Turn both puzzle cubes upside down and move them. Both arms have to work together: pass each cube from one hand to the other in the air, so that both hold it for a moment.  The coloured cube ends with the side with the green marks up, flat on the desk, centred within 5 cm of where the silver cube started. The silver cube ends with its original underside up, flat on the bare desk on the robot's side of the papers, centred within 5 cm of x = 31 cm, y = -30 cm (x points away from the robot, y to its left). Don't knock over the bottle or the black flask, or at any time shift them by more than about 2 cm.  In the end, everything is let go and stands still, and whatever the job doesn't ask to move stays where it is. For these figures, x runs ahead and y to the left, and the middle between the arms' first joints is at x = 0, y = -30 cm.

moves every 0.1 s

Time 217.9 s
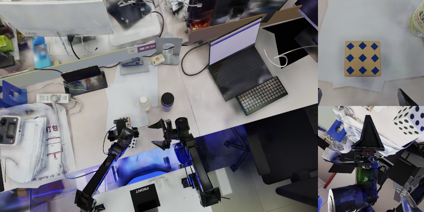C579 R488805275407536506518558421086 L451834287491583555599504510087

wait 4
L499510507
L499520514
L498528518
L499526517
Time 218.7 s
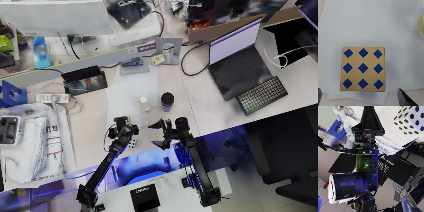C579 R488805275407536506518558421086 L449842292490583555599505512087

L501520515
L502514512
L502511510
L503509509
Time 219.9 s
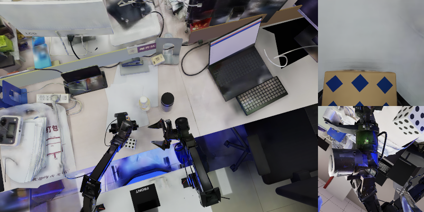C579 R488805275407536506518558421086 L448852299490583555599504512065

L503500501500501499460
L502500501500501499460
L502500501500501499460
L502500501500501499460
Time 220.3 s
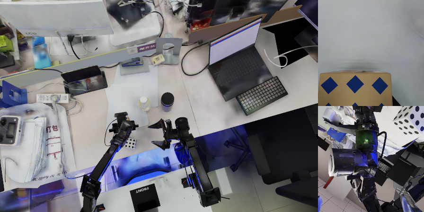C579 R488805275407536506518558421086 L448852299490583555599504512057

L502500501
L502500500
hold
hold
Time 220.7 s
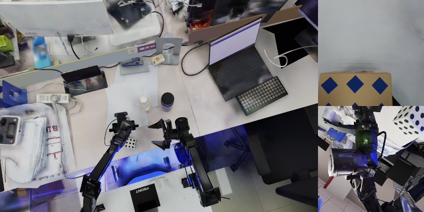C579 R488805275407536506518558421086 L448852299491583555599503512057

hold
R500500500498501500500 L501490498500500498490
R500501500496502500500 L501480497501501495490
R500501501493502500500 L502473495503502488490
R500501501492502500500 L503470496505502483490
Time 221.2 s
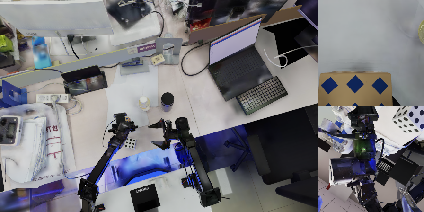C579 R488805275407536505516555418086 L450847298500583556599494508057

R500501500491502500500 L505472496506502480490
R500501500491503501500 L508474494506502479490
R500501500491503501500 L512474493507503478490
R500502500491502501500 L515474492507503478490
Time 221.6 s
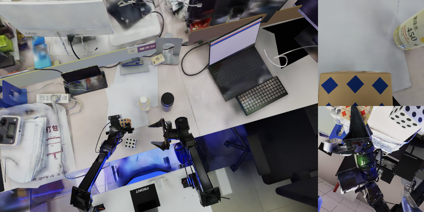C579 R487805275407536505514547413086 L452839295523577560595468505057

R500502500491502500500 L515474492507503478490
R500502501490502500500 L515474492507503478490
R500501501490503500500 L516474492507503478490
R500501501491503501500 L516474492507503478490
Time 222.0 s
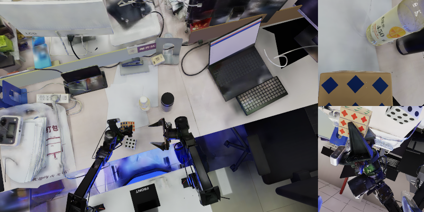C579 R487805275407536503511538408086 L457833290544565562583444500057

R501501501491503501500 L516474491507503478490
R501502501491502501500 L517474490507503477490
R500503500490502500500 L517474490507503477490
R500502500490502500500 L517473490507503477490
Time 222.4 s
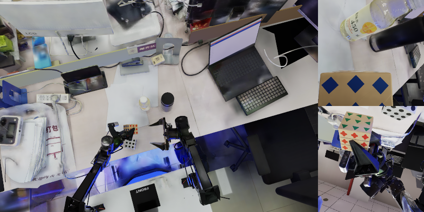C579 R488806275406535502508529405086 L463827286561548564565425494057

R500501500492502500500 L517472490508503477490
R500501500492502500500 L516472490508503478490
R500501500494502500500 L510478494506502485490
R500501500497501500500 L510478494505503486490
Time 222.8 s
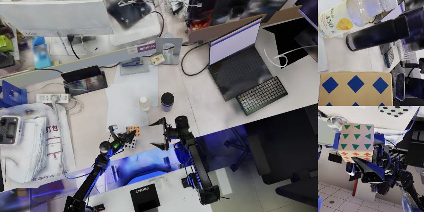C579 R488806275406535502506522403086 L467822283570530565547413489057

L510480493505502486490
L510481492505503486490
L508485494504502490490
L506488496504502492490
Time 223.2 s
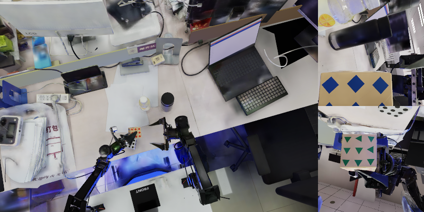C579 R488806275406535502506522403086 L469817281575517564535407485057

L506490495503501492490
L506490495503501492490
L506489495503502492490
L506489496503502492490
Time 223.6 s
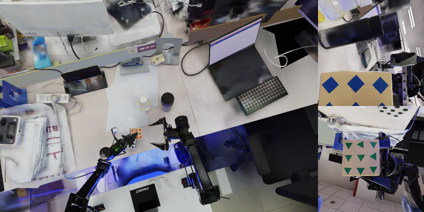C579 R488806275406535502506521403086 L471815280576510564527405483057

L505491496503501494490
L503493497502501496490
L501494498
L500495499
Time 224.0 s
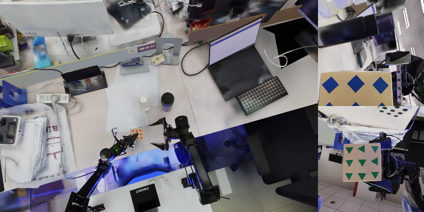C579 R488806275406535502506521403086 L472814279577506563523404482057

L500496499
L501496499
L501496499
L500497499
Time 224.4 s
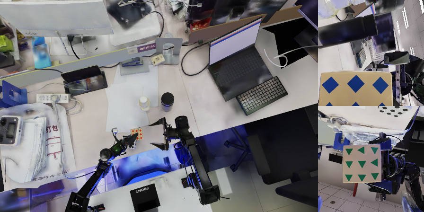C579 R488806275406535502506521403086 L472814279577506563522404481057

L500498499
hold
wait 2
R489505501
R477510503501501501500
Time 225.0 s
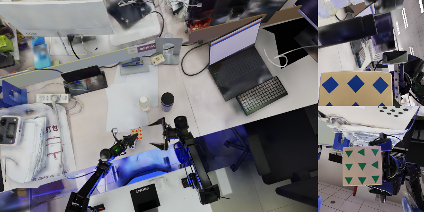C579 R485807275406535501506521402086 L472814279578505563522404481057

R471512504
R473509506503503500500
R477506506503503500500
R482505505502502499500
